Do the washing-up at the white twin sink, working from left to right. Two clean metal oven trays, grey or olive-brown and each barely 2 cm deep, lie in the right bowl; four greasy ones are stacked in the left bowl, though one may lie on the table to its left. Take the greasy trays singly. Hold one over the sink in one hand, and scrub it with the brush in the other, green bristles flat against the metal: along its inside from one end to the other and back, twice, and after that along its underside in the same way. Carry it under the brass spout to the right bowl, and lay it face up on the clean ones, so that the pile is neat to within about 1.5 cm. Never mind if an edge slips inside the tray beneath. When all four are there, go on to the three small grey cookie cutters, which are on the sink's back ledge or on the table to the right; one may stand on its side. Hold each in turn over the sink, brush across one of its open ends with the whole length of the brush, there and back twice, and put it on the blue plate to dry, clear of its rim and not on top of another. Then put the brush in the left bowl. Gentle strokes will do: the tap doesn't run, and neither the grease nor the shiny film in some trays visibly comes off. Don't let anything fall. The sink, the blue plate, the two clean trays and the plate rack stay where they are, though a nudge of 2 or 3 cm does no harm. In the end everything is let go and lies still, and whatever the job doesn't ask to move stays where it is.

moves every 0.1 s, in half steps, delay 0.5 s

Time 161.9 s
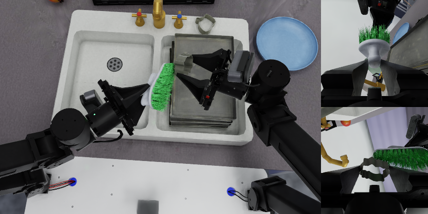C571 R513644323408506538462476411060 L496648317580500560524592468023

L495504497499508497490
L498508499500502500490
L500506500
L500506500
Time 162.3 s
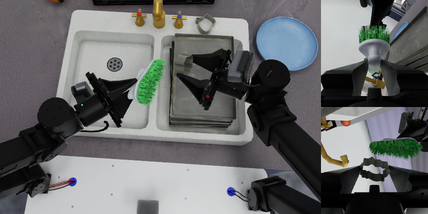C571 R513644323408506538462476411060 L489651322584496554525591468023

L498504499
L498504499
L501506498
L501506498
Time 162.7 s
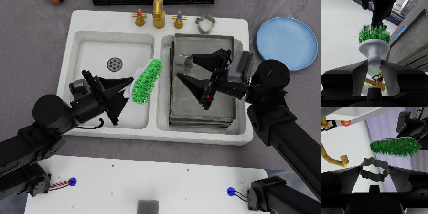C571 R513644323408506538462476411060 L489651322586494551526591468023

L501506498
L499506497
L499506497
L501506498
L501504498
L501504498
L499504497
L499504497
L501504498
L501506498
L501506498
L501506498
L501506498
L501506498
L501504498
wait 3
R513504510498504496490
R525510517493508493490
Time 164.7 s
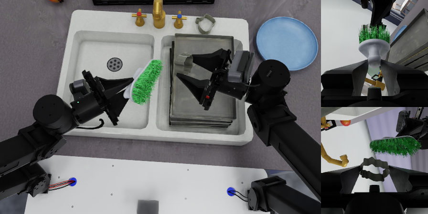C571 R513644323407505538462476411060 L489652322586494551525591467023

R556524535482516487490
R577536547475522480490
R603548561466530475490
R616558567461534471490
R624566569458538469490
R626566570459538468490
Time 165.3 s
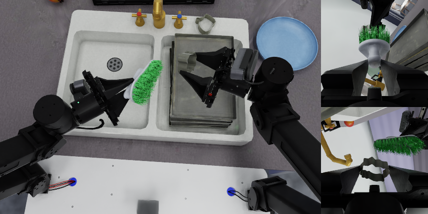C571 R517645326410510542457474414060 L489652322586494551525591467023

R627564569459538468490
R628562567459538468490
R626564566458538469490
R626564566458538469490
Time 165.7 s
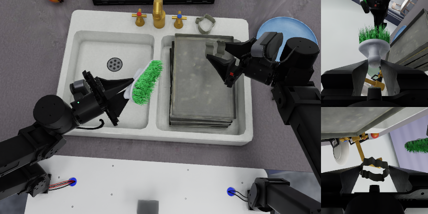C571 R540653343427538557431467435060 L489652322586494551525591467023

R626570563458538469490
R627572561458538469490
R625576560459538470490
R624576557458538472490
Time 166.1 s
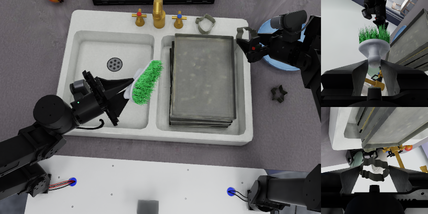C571 R560662358449561560414469459060 L489652322586494551525591467023

R612580550462536474490
R600586540464532478490
R570590527472524485490
R550590514478518489490
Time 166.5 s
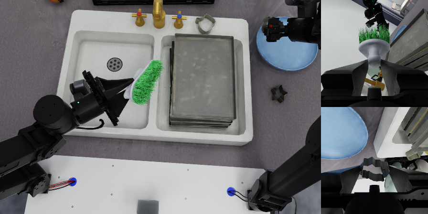C571 R583674374477582552403481487060 L489652322586494551525591467023

R527576505487512494490
R516564501495510497490
R512542500499508497490
R511530502499506497490
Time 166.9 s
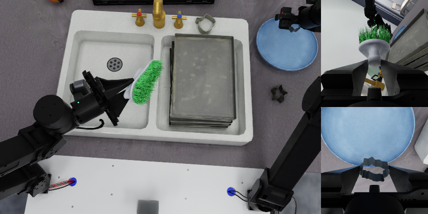C571 R602689385499593537400496508060 L489652322586494551525591467023

R503518499497502501490
R494514494496498502490
R494512491
R495512492
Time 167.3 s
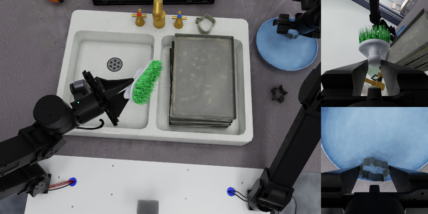C571 R606700387504594534401499513060 L489652322586494551525591467023

R498506496
R497506498
R498506496
R499506497
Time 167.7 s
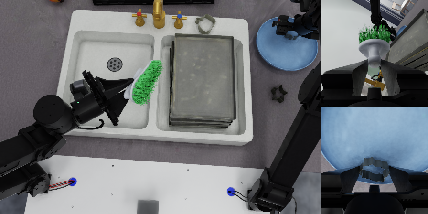C571 R605701387504594533401499513060 L489652322586494551525591467023

R498504499
R498504499
R498506496
R498508496
R498508496
R498508496
R498506496
R498506496
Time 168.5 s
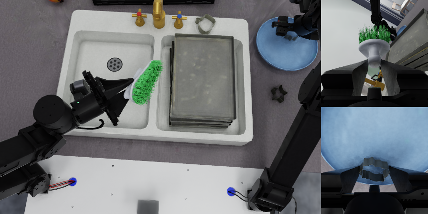C571 R605701387503594533401499513060 L489652322586494551525591467023

R498508496
R498508496
R498508496
R498508496
R498508496
R498506496
R498506496
R498506496
R499506497
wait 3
R500502500499500502515
R500500500499500502515
R498498499499500502513
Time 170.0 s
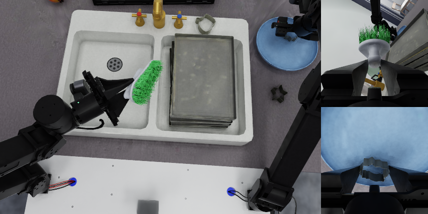C571 R605702386503594533401499513060 L489652322586494551525591467023

R501498498
R501488498
R501478498
R497466486
R494454475
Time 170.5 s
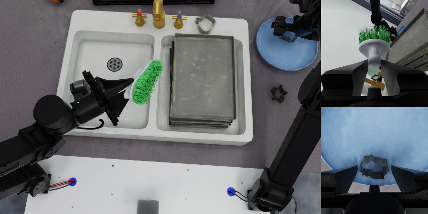C571 R605701386502595533401498513074 L489652322586494551525591467023

R489452446496500500500
R483458421496498500500
R474478390493496500500
R471488375493496500500
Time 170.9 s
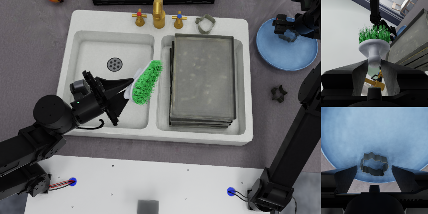C571 R605698386502595532401498513074 L489652322586494551525591467023

R470494369493494500500
R468496368494494499500
R470506381496494500500
R473512392496496500500
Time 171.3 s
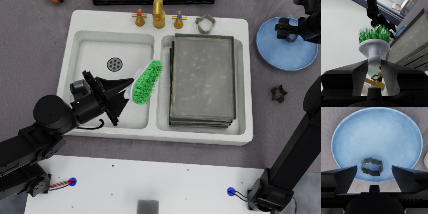C571 R601691371501596528401498512074 L489652322586494551525591467023

R483522424498496499500
R486528449
R494528482504496500500
R498520499504496500500
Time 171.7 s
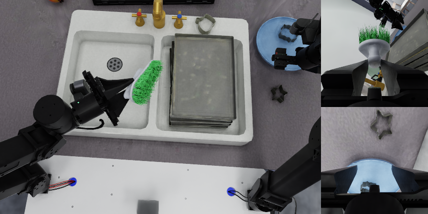C571 R594692345500597523400498508074 L489652322586494551525591467023

R502508504503498499500
R501502494498502499500
R501498494
R501500494
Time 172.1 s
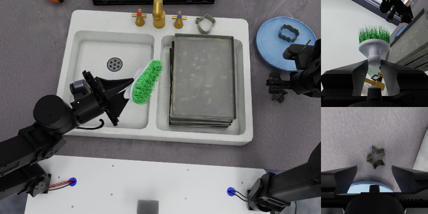C571 R591697333499598520400497507074 L489652322586494551525591467023

R502498497
R502498497
R502498497
R502498497
